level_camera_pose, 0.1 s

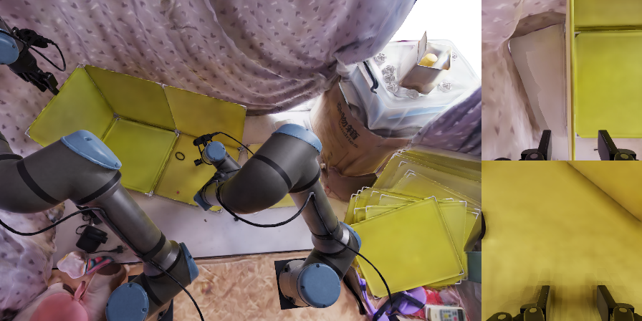R -113 1071 503, -19 92 35, 88 0 48, 46. L -654 703 589, -1 100 0, 96 0 -27, 46. Camera 1098, 5 91 42, 100 -5 0
R472768376481592535588500548046 L336676397499600500596500473046

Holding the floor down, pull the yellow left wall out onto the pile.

L336677397499600500596501473046
